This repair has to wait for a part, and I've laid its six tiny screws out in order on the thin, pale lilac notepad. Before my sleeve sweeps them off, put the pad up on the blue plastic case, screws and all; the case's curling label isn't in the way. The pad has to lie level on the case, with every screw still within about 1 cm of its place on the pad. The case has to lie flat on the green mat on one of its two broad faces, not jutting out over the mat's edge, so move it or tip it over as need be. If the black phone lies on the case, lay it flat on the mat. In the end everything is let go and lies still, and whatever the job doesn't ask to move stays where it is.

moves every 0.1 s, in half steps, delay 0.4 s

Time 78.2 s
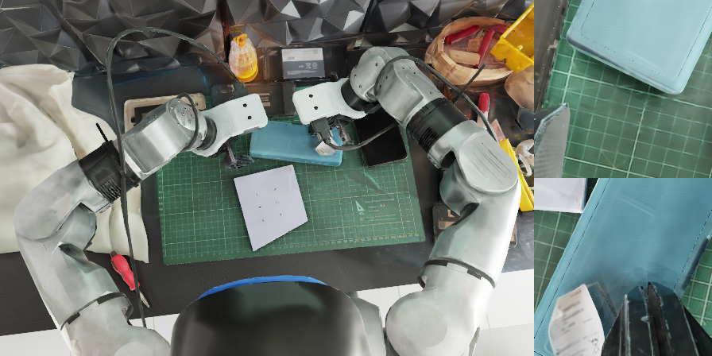C577 R514662308456588481466504594000e556609277 L486662304544589514533499406065e437610265

R479488470502484504500 L487488489503506494500
R477488470503484506500 L487490489505506494500
R479490472504484504500 L487490491505506494500
R479490472504484504500 L487490491505506494500
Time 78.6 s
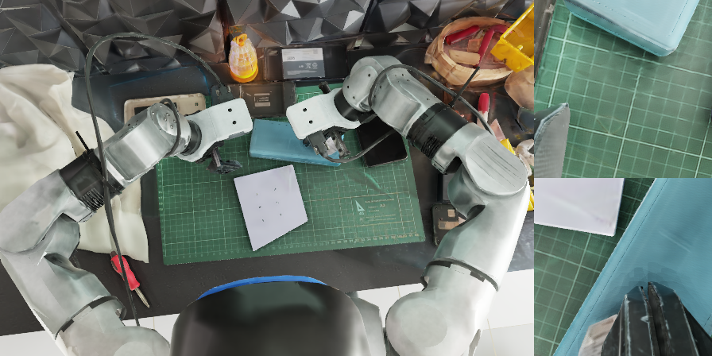C577 R512661303458588478459504591000e558608276 L481661302545588514533498406065e433609262

R479492472502484504500 L487490491505506494500
R479492472502484504500 L485490490503504494500
R484492482504488504500 L497490494503506494500
R484492482504488504500 L498490496502506496500
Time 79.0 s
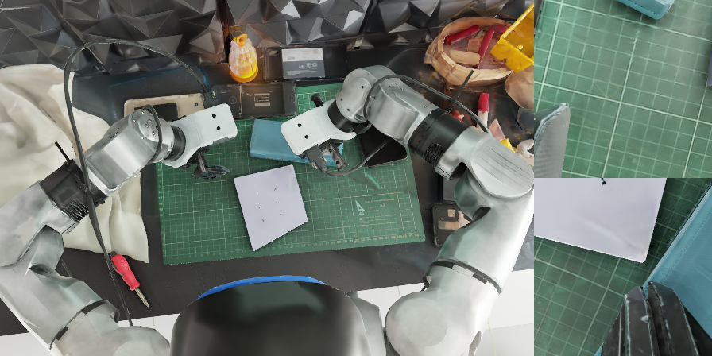C577 R510661297459588474452504588000e559608275 L476661299545588514533498406065e429608258

R484492482504488504500 L497492494504506496500
R484492482502488504500 L492492495504504496500
R486494483502488504500 L494492495505504494500
R485494484502488504500 L498490496503506494500
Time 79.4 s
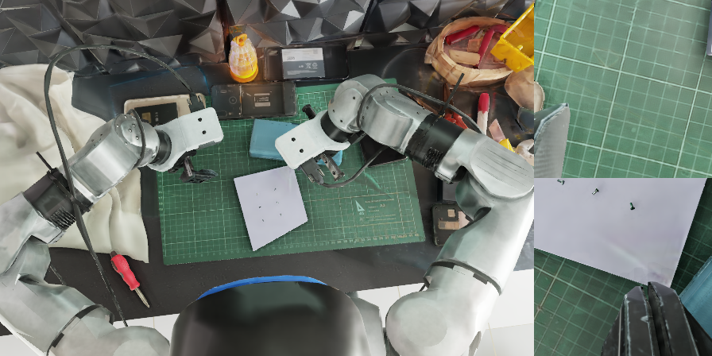C577 R508661293461587471446504584000e559608275 L472661298546588513533497405065e427607255

R484494482504486504500 L496490496503506494500
R483492486504488504500 L502492498505506494500
R483492486503490506500 L502492500504504496500
R483492488502490504500 L506492501504504496500
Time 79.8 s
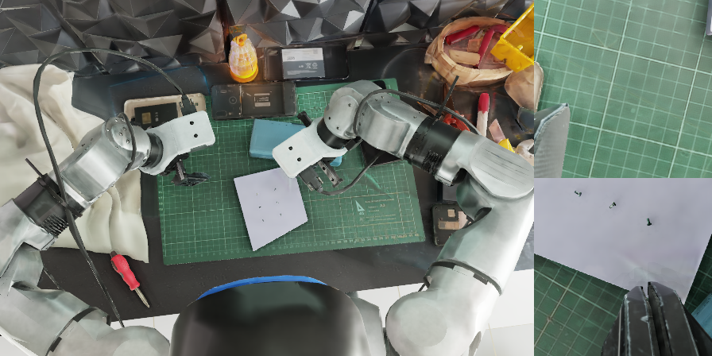C577 R507662290463587469442504581000e559608275 L469661297545588514533498406065e425607253

R483492488502490504500e493492505 L506492501502504496500
R485492490502490504500 L508492501502504496500
R483490488501490506500 L508492501502504496500
R485490490501492506500 L506492503504504496500
